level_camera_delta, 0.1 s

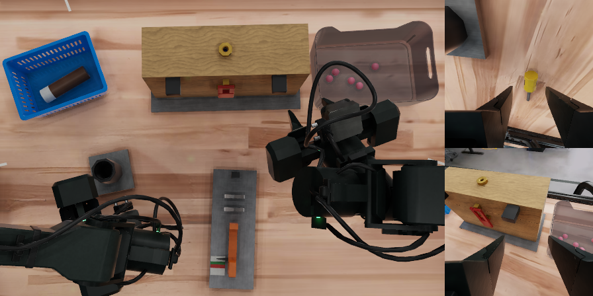R 126 699 128, -33 63 71, 93 9 35, 50. L -231 814 -57, -32 95 1, 27 9 -96, 38. Camera 858, 0 99 11, 100 0 0

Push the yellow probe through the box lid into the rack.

R500500500500500500499 L495500497501499500499
